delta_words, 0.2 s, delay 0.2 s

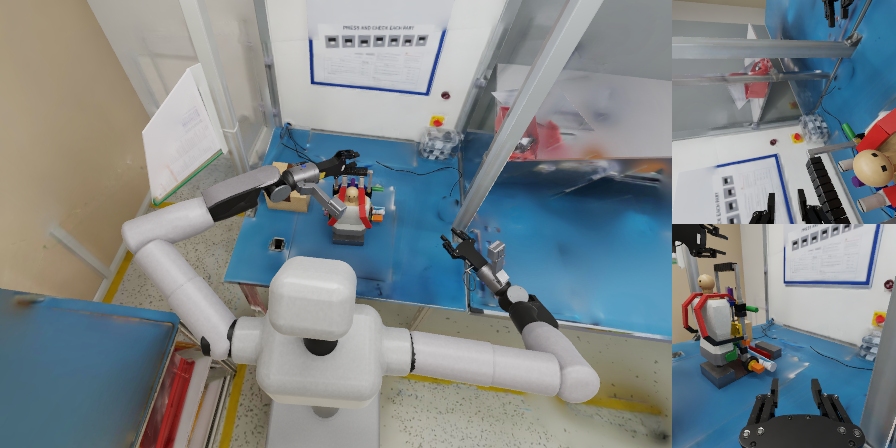R 373 1017 582, -59 0 81, 81 0 59, 38. L 61 815 714, 79 26 56, -23 97 -12, 27. Camera 1173, 1 85 52, 100 -1 0

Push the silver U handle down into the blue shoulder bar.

R right 0 tipaway 0 open 1 L right 3 down 23 away 3 tipaway 0 open 1
